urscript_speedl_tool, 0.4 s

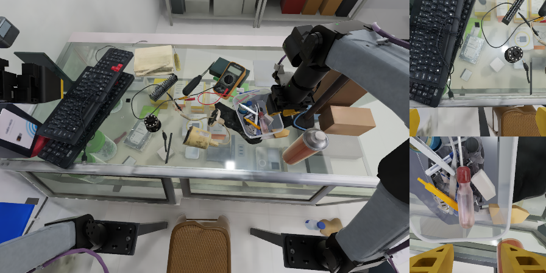R 219 465 295, -9 100 -2, 99 9 7, 35. L -336 264 223, 4 88 47, 100 -2 -5, 93. Camera 585, -2 91 42, 100 2 0

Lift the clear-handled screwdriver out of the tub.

speedl(in_tool([0.005, -0.005, 0.030, 0.01, -0.05, -0.01]), a=5) # right
rq_move(160) # right
speedl(in_tool([0.000, 0.000, 0.000, 0.00, 0.00, 0.00]), a=5) # left
rq_move(0) # left
